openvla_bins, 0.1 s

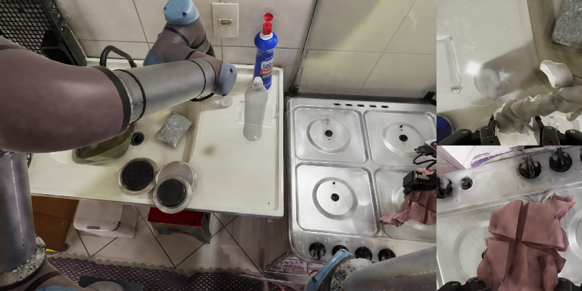R 539 126 729, 8 40 91, -95 -24 19, 65. L -15 -223 928, 25 30 92, -93 -18 31, 46. Camera 835, -5 -48 -88

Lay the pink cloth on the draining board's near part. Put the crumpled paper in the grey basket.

128 128 128 128 128 128 81 128 128 128 128 128 128 17
